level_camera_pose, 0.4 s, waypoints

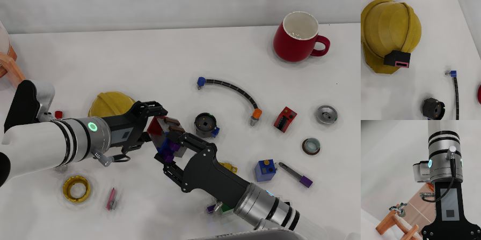R -18 593 231, -83 -10 55, 46 -68 57, 36. L -48 616 284, 52 72 45, 46 -68 57, 48. Camera 775, 0 90 43, 100 0 0
R496648308417490555546432557036 L488654321552572545546432557048

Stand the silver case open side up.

R496648308417490555546432557024 L489656322552572545546432557046
